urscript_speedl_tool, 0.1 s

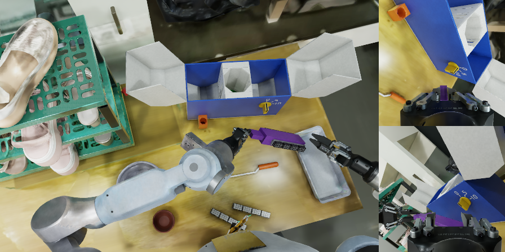R 376 971 238, -82 8 57, 42 75 51, 50. L 174 947 249, 52 71 48, 37 -69 63, 14. Camera 1178, 0 96 27, 100 0 0

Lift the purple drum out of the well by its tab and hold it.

speedl(in_tool([-0.058, -0.054, 0.011, 0.17, -0.42, -0.57]), a=5) # right
rq_move(131) # right
speedl(in_tool([-0.020, -0.153, 0.029, 0.12, -0.19, -0.70]), a=5) # left
rq_move(255) # left
